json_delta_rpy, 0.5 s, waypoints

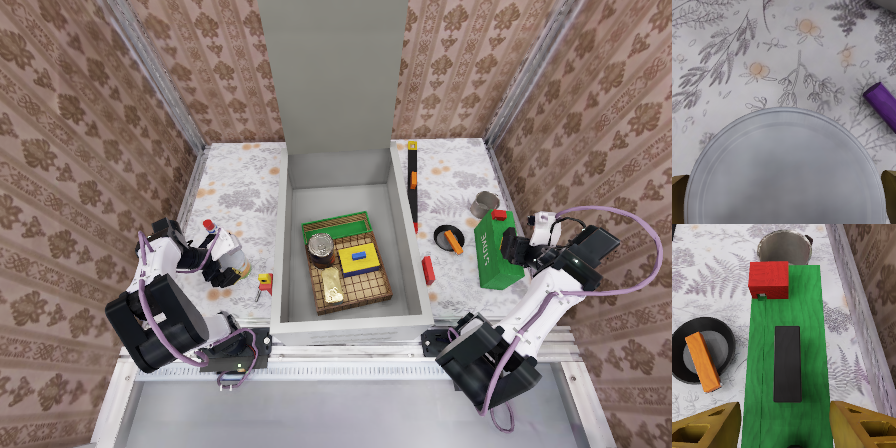R 214 -441 176, 70 -8 -71, -12 -99 -1, 44. L 215 332 73, 29 -45 -85, -84 -54 0, 92. Camera -108 3 845, 50 3 -87, 0 -100 -3

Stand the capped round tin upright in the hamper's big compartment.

{"right": {"position": {"x": -0.1, "y": -0.1, "z": 0.2}}, "left": {"position": {"x": 0.7, "y": -0.1, "z": -0.6}, "rotation": {"roll": 0.1, "pitch": -0.1, "yaw": 0.0}, "grip": 0.56}}
